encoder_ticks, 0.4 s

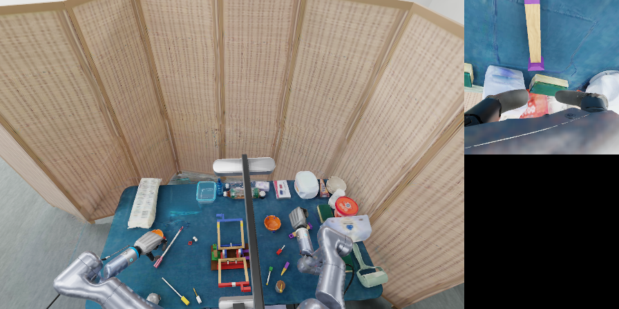R joints 63 -79 -15 -94 -21 79 -73, 487 -368 134, 23 -51 -83, 93 37 3, 31, tips -12 98 119, -23 130 134, -28 81 85, -45 83 78, -63 85 73. L joints -47 -44 27 -94 97 65 -24, 331 328 174, -19 -38 -90, 90 -43 0, 24, tips -5 93 118, 14 119 146, 16 84 79, 34 90 74, 51 88 66. Camera -97 30 1247, 69 -3 -72, -4 -100 0
2766,1146,1876,975,1803,2951,1213,31,-12,98,119,-23,130,134,-28,81,85,-45,83,78,-63,85,73,1512,1553,2355,974,3151,2790,1779,24,-5,93,118,14,119,146,16,84,79,34,90,74,51,88,66

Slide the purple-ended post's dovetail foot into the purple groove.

2716,1030,1850,1146,1784,2930,1222,36,-12,98,119,-23,130,134,-28,81,85,-45,83,78,-63,85,73,1512,1553,2355,974,3152,2790,1779,29,-5,93,118,14,119,146,16,84,79,34,90,74,51,88,66
